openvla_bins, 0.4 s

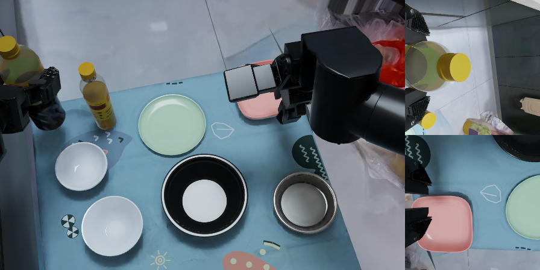R 147 -62 944, -6 19 98, -21 -96 18, 20. L -293 -104 822, 0 -50 87, 100 0 0, 56. Camera 921, 0 -42 -91

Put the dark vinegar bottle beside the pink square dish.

128 128 129 128 128 128 61 128 129 129 128 128 128 46
